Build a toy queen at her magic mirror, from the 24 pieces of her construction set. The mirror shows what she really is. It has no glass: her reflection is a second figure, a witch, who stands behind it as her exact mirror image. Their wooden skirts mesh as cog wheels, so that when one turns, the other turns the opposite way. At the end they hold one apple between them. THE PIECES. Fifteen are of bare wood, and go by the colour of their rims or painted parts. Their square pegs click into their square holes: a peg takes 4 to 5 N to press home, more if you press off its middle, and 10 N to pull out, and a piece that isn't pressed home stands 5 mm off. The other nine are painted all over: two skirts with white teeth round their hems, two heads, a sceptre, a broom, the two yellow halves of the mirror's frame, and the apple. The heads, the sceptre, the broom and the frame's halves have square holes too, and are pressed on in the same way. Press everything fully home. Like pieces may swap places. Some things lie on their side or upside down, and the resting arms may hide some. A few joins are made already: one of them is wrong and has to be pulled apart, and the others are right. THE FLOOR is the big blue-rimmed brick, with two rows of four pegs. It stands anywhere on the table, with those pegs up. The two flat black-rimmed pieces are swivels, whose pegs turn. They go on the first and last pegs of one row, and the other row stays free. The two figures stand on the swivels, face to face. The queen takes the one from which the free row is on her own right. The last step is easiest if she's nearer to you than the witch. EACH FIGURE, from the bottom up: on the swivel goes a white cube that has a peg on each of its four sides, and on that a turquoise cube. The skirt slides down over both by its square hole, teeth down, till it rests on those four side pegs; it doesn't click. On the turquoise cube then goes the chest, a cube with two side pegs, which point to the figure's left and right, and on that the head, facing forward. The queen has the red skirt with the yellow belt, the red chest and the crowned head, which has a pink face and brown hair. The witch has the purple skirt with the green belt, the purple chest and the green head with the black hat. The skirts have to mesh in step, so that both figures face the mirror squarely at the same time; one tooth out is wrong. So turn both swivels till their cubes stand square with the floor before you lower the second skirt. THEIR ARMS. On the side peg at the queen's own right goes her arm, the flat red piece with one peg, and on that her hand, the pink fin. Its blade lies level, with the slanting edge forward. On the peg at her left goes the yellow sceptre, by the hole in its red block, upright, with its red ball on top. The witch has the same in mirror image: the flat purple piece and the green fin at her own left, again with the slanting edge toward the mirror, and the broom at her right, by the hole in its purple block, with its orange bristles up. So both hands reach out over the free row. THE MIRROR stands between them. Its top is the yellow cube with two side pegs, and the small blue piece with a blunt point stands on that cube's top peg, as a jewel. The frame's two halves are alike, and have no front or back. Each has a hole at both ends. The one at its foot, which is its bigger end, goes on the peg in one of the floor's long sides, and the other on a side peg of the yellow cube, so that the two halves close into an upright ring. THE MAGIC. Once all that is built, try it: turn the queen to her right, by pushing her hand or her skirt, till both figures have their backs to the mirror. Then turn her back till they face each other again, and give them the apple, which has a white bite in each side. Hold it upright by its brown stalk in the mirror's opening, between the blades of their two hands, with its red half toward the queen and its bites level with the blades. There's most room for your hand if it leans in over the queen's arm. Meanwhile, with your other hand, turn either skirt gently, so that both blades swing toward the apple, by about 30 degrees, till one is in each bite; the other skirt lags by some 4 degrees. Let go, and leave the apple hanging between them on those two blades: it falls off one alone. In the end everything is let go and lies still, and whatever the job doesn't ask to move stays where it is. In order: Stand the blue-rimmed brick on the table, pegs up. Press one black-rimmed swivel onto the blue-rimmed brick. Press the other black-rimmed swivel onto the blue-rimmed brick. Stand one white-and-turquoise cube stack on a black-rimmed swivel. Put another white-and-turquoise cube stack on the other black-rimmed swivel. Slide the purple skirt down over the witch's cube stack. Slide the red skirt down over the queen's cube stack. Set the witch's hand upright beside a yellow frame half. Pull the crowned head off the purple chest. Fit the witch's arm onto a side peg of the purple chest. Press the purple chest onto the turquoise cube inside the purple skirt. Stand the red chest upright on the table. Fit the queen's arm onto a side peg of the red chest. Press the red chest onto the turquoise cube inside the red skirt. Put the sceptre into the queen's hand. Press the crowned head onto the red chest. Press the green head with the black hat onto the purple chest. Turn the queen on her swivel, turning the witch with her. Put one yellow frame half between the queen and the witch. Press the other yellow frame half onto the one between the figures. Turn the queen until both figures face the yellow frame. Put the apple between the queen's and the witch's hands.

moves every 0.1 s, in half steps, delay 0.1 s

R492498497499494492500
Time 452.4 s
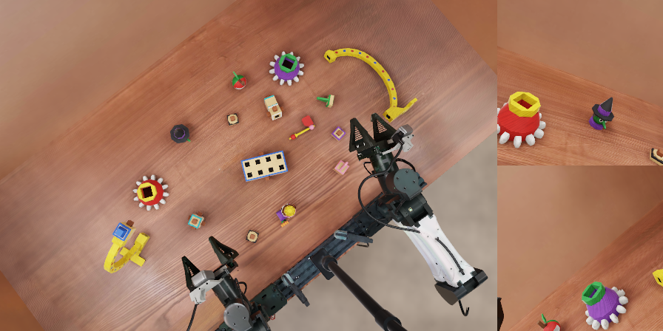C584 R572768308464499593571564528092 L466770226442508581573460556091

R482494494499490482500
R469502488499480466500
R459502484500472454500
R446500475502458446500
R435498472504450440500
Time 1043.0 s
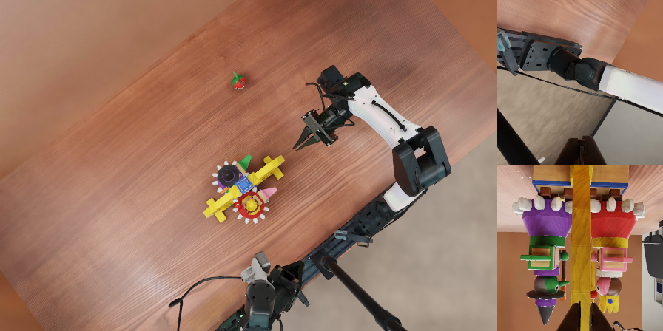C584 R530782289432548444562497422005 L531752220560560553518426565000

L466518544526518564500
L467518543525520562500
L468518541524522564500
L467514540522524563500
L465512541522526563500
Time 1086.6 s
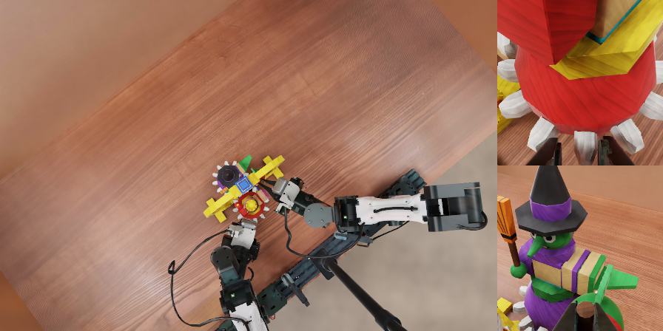C584 R507780267415526547548500587008 L498808241517564575598499479019

R497504498 L502512494
R497504498 L502512494
R497504498 L502512494
R497504498 L502510494
R497504498 L502510494
R497502498 L502508494
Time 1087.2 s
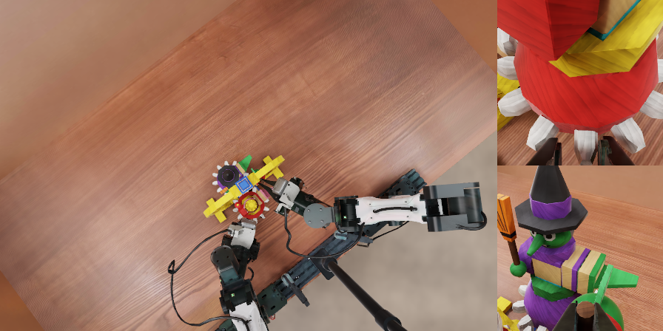C584 R507781267416526547549500587008 L498808240517564575598498480019

L502508494
R496496499 L501508496
R496496499 L501506496
R496496499 L501506496
R496494499 L501506496
R496494499 L501506496
R496494499 L501506496
R496494499 L500506497
R496494499 L500506497
R496494499 L500506497
R496494499 L500506497
R496494499 L501504498
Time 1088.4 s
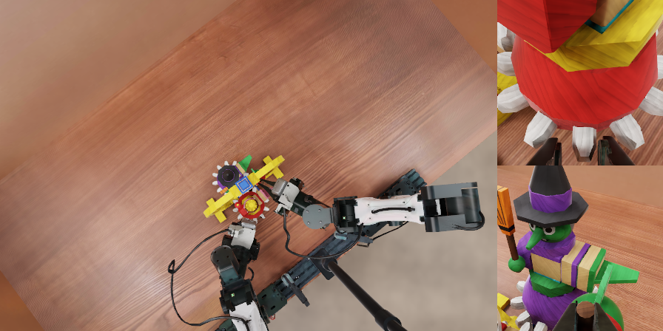C584 R507781267416527548549499587008 L498808240517565574598498480019

R496492499 L501504498
R496492499 L501504498
R497492500 L501504498
R497492500 L501504498
R496492499 L501504498
R496492499 L501502498
R497492500
R497492500
R497494500
R500496500
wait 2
R500498500500500503493
R499496502
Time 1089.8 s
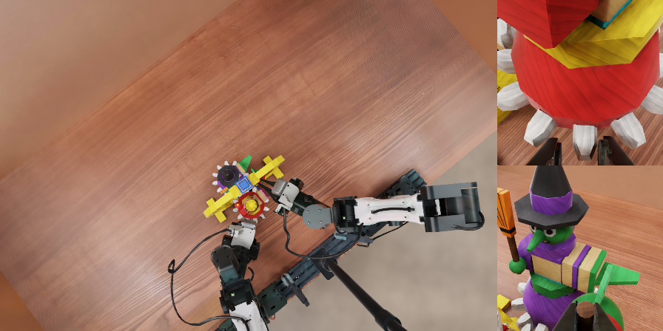C584 R507780267416525548549500587008 L498809240517565574598497480019

hold
R502504501
R502504501
R502504501
R502504501
R502504501
R502504501
R502504501
R502504501
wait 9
L503500500502494501500
L507498501502488501500
L507496501501478498500
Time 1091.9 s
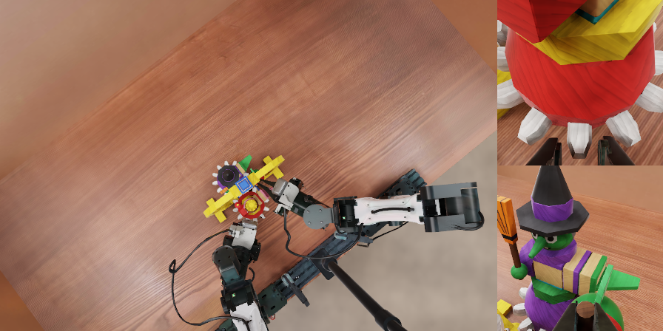C584 R506780267415524548549500587008 L499809239516565574598498480019

L503496502501468498500
L500496503501462496500
L498496503501458496500
L492496507501454496500
L491496508500452497500
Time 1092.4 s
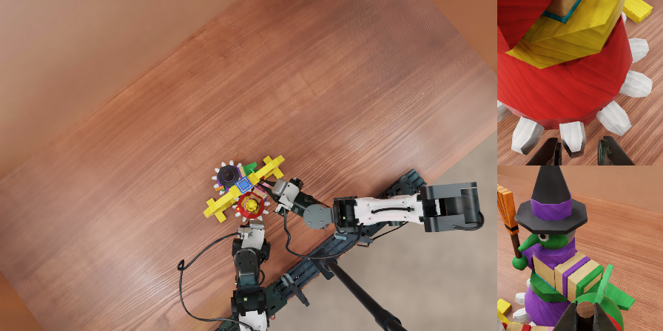C584 R507780267416525548549500587008 L504809239505565576600498495019

L491486515502450497500
L490474523506450495500
L489470527508448496500
L491468528509448495500
L495472526509450495500
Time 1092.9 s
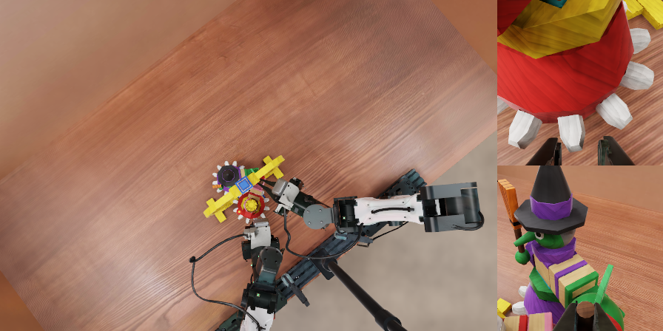C584 R507780267416525548549500587008 L506810240487568573598498519019

L499472524512452494500
L502472524512458494500
L502472524512462494500
L502472524512474494500
L502472524512482494500
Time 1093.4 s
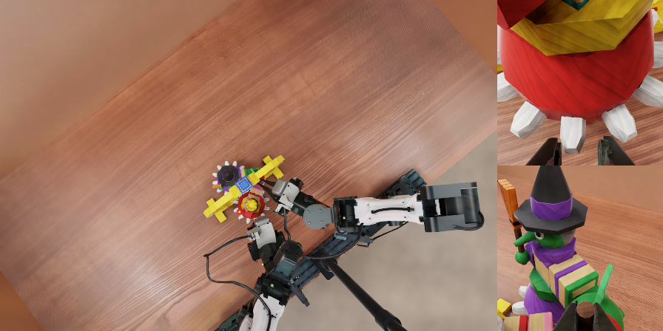C584 R507780267416525548549500587008 L506810240472567568592498540019

L497482513508490499500
L492494504504492501500
L493494502503494502500
L495496504502496504500
L495494504
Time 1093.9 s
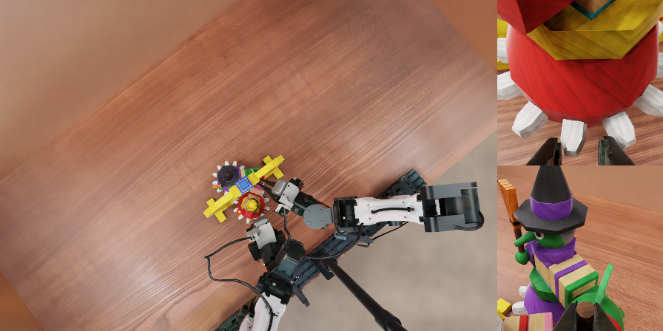C584 R507780267416525548549500587008 L506809240471567569591496542019

L495496504
L495496504
L495496504
L495496504
L495496504
L495496504
L496494505
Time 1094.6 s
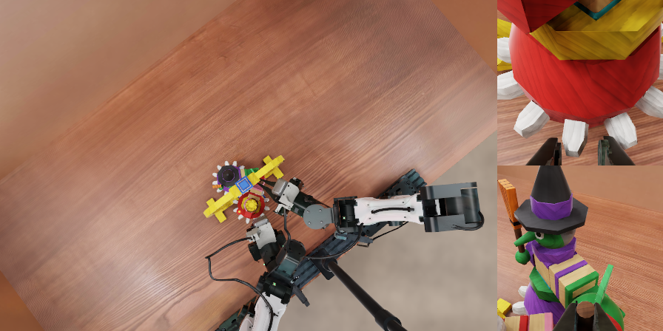C584 R507780267416525547549500587008 L505809240469566568590497543019

L499494504
L499494504
L499496504
L501496506
L501496506
L501494506
L501494506
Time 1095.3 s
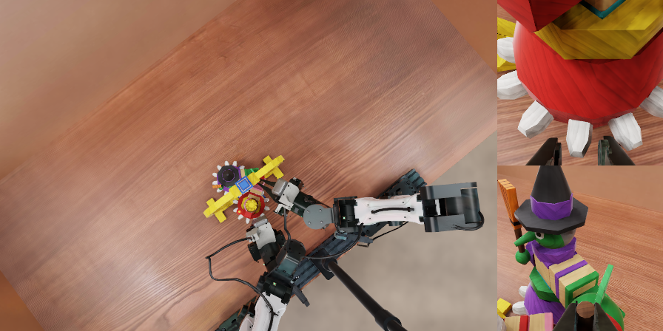C584 R507780267416525547549500587008 L505810240469566568590498543019

L501494506
L501494506
L501494506
L501494506
L501494506
L501494506
L501494506
L501494506
R500504500 L502490497503506500500
R500506500 L501486488503510500500
R503508500 L514458478505512496500
R500504500 L527444465504510495500
L533444465506506492500
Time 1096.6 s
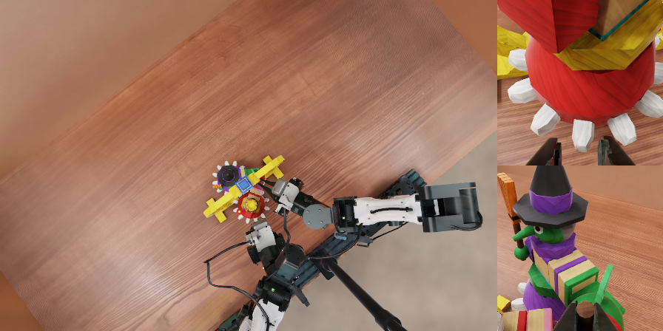C584 R507781267416525547549500587008 L506805236471566569592500539019

L527442475511500489500
L512466484509494492500
R500502500 L504482495508494493500
L496504495501494498500
L490522487494496505500
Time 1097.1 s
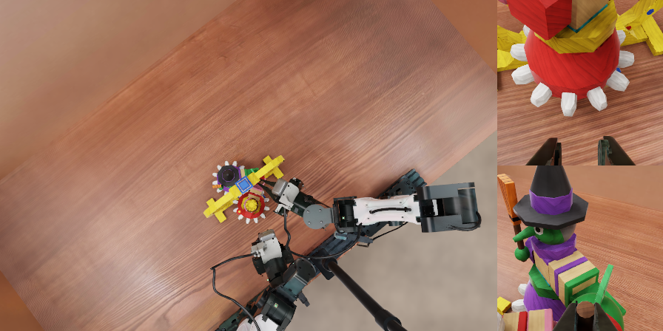C584 R507781267415525547549500587008 L509798233474564573592494538019

L490522487492498504500
L491520488495498504500
L491516488
L491516488
L491518488
L491518488495500504500
L491518488495500504500
L491518488495500504500
L491518488493500502500
L491518488493500502500
L496518489495500504500
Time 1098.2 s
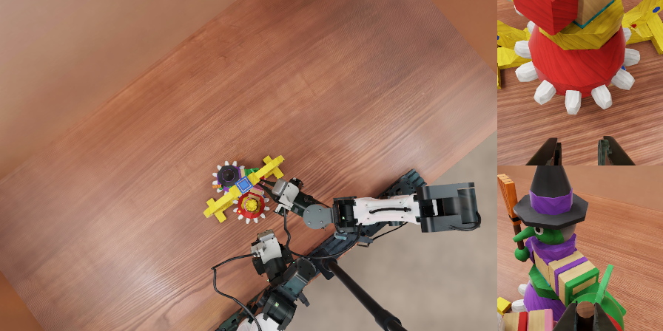C584 R507782267415525547549500587008 L509799233473564572592496539019

L496518489495500504500
L495516491
L493514489
L495514491
L495514491
L495514491
L495514491
L495514491
L495514491
L495512494
L496508495
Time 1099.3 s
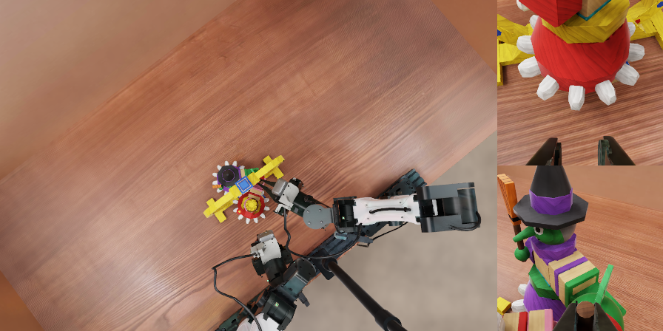C584 R507782267415525547549500587008 L508800232472565571592497539019

L498504496
hold
R500500500500500500517
R500500500500500500517
R500500500500500500512
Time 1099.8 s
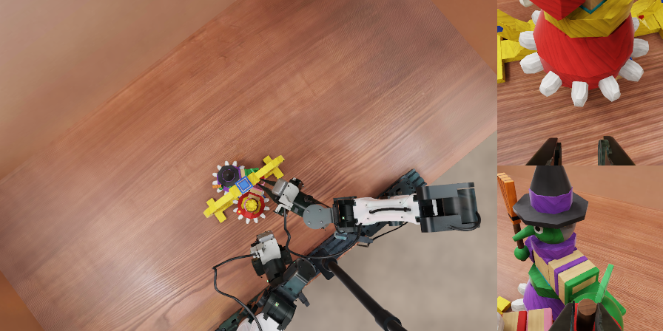C584 R507783267416526547549499587023 L508801231472565570592497539019

R497488500
R496486499
R496486499
R503470492498500509500
R513454487497500513500
R527450478497500513500
R541454474497502513500
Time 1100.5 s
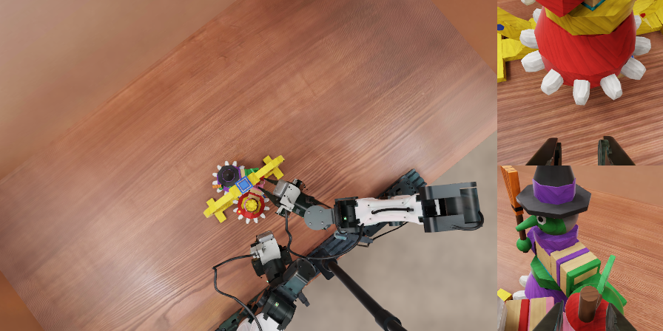C584 R509781264415525546547500588023 L508801231472565570592498539019

R550468475498504509500
R553472481497506508500
R544474489497508508500
R535472494495510509500
R521478499495510509500
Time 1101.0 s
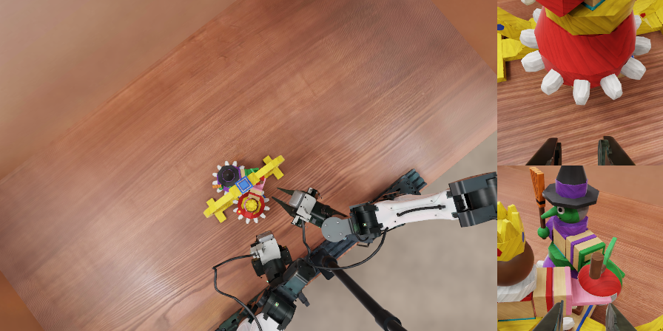C584 R518778259414526544546499589023 L508801231472565570592498539019

R512482504495508509500
R506494505498506506500
R505502504499506502500
R505500504
R503494502
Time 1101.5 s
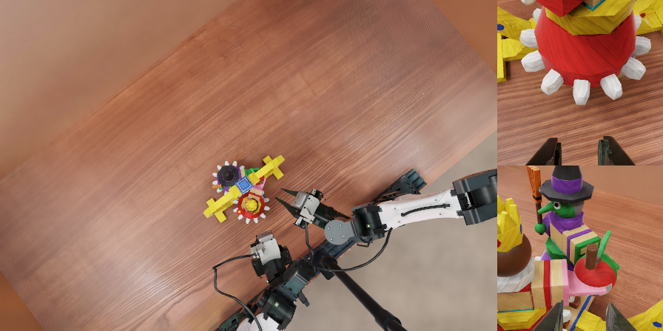C584 R519779259415526546547498588023 L508801231472565570592498539019

R502492501499504504500
R502492501
R502492501
R502490501499504504500
R502490501499504504500
R502490501498502506500
R502490501
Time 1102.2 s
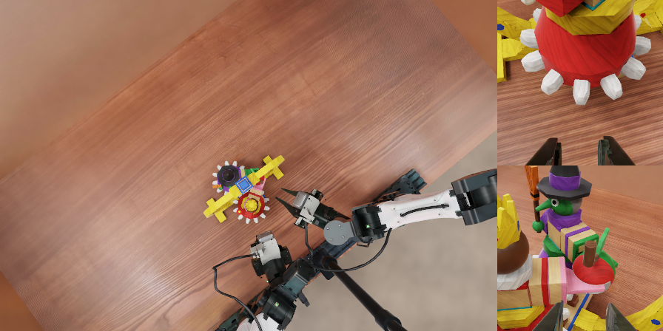C584 R519779259415526547548498588023 L508801231472565570592498539019

R500490500
R500488500
R499488502
R499488502
R500488500
R500490500
R500488500
R499490502
R499488502
R500490500
R500490500
R500490500
R500490500
R500490500
R499490502
R499490502
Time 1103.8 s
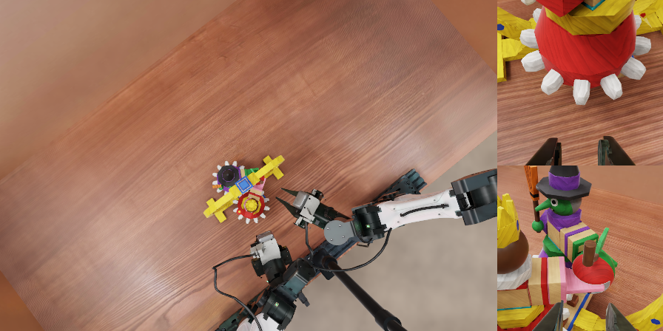C584 R519779259415526546548499588023 L508801231472565570592498539019

R500492500
R500492500
R502492501
R500492500
R500492500
R500492500
R500492500
R500492500
R500492500
R499492502
R499494502
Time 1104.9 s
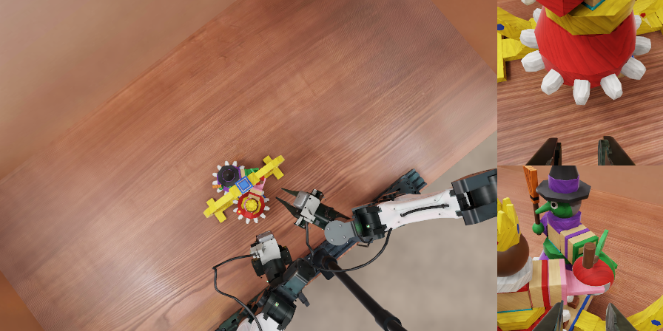C584 R519779259415525547548499588023 L508801231472565570592498539019

R499496502
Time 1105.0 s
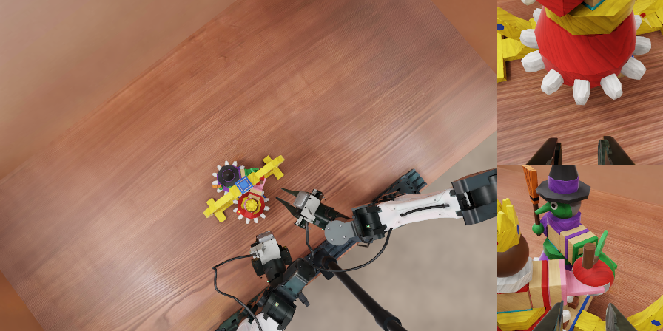C584 R519779259415525547548499588023 L508801231472565570592498539019

done
